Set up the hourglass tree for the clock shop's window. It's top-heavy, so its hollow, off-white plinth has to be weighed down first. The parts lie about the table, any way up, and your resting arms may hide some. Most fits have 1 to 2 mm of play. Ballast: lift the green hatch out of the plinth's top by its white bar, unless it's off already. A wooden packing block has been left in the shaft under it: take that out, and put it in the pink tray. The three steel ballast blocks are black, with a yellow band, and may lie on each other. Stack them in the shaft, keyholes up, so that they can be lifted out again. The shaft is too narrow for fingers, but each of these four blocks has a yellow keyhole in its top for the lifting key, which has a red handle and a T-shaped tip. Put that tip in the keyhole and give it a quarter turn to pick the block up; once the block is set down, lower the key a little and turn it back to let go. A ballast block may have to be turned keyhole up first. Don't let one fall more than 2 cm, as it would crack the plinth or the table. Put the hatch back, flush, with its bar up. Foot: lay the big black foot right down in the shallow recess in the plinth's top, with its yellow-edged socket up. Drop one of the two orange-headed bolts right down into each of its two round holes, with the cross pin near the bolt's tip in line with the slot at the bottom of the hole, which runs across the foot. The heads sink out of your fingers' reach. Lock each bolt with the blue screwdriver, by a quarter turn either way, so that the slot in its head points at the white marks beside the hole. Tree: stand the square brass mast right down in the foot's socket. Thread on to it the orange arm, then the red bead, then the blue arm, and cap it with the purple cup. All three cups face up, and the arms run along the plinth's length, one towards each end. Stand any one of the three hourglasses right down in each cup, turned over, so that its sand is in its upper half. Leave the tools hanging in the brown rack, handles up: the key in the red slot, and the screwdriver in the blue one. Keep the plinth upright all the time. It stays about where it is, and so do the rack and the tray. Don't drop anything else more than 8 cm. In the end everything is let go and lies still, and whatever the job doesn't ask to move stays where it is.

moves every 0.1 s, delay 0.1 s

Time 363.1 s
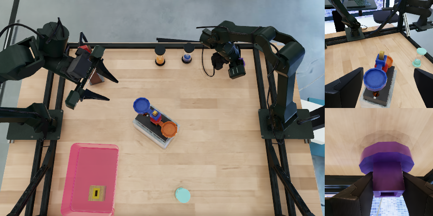C572 R590723375559581509488498599026 L468650311585542468465499406055

R500487500
R501487500
R501492500
R500497500
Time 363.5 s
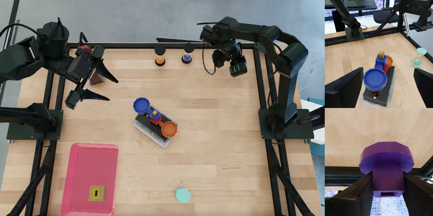C572 R590718375559581509488498599026 L468650311585542468465499406055

hold
hold
R493499496502500504490
R476498485506501515490
R455497470509502528490
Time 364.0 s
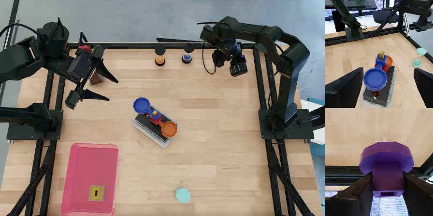C572 R589717375558581509487498599026 L468650311585542468465499406055

R441494458509503537490
R440490452507501539490
R450488455503499535490
R468491469500499524490
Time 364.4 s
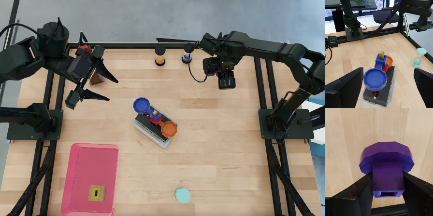C572 R566714357511598519496482598026 L468650311585542468465499406055

R487496486499500510490
R498499497
hold
hold
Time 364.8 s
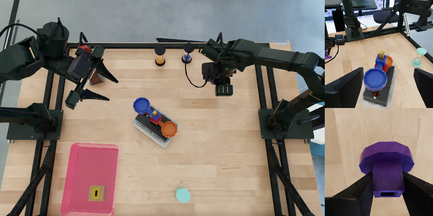C572 R561712351497598518497482598026 L468650311585542468465499406055

hold
R491498500500500503490
R467492499500500512490
R435481495499499524490
R406466486495497535490
R388448473491494542490
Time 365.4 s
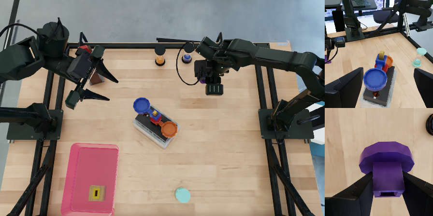C572 R544707350476595517501483598026 L468650311585542468465499406055

R382430455487489546490
R388414438483484546490
R405402423480479544490
R428399415480474540490
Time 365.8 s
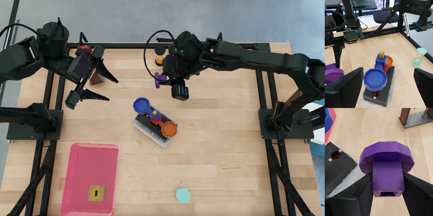C572 R498678330424564491490501599026 L468650311585542468465499406055

R453405415483472534490
R475418424486474526490
R491439441490479519490
R498465464494487511490
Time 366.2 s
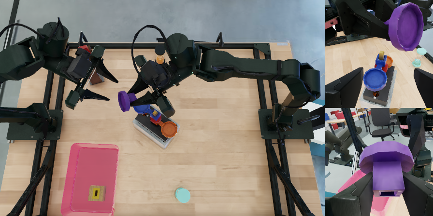C572 R481646301414524455456511589026 L468650311585542468465499406055

R500487486497495504490
R500497497
hold
hold
